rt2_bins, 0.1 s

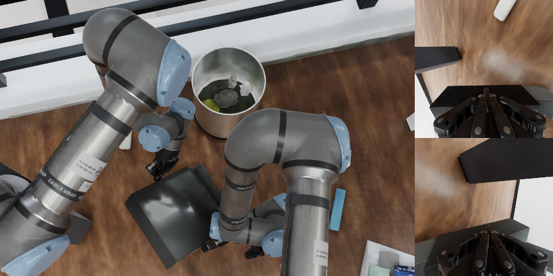R 159 -155 140, -71 49 -51, -46 22 86, 0. L 276 94 144, -61 1 -79, 73 -37 -57, 1. Camera 121 -185 1597, 24 13 -96, 49 -87 0

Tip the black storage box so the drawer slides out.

0 128 127 131 128 128 129 255 126 128 132 128 128 129 255
